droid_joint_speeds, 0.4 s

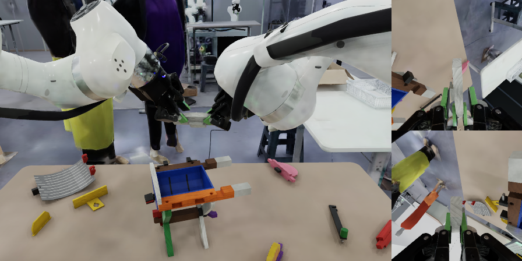R joints 41 1 -8 -120 45 167 82, 608 -39 266, 55 53 -64, -81 17 -56, 15. L joints -24 5 -6 -110 -21 150 -85, 617 29 274, 44 -45 -77, 81 -17 56, 31. Camera -90 -28 567, 90 3 -44, 3 -100 -2

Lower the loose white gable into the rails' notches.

[0.00, 0.00, 0.00, 0.00, 0.00, 0.00, 0.00, 1.00, -0.01, 0.05, 0.00, 0.02, 0.00, 0.03, 0.00, 0.65]
